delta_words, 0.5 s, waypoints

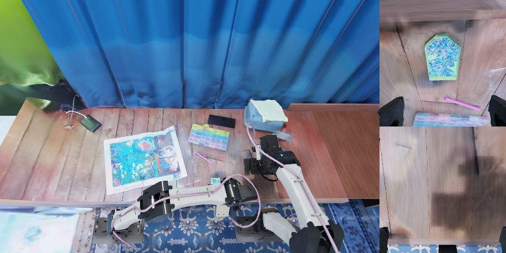R 319 843 307, -1 97 23, 100 0 2, 89. L 155 893 221, -1 94 35, -100 -1 -1, 66. Camera 993, 2 85 53, 100 -3 0

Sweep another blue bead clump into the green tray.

R near 1 tipaway 0 open 1 L right 1 down 3 tipaway 0 open 1
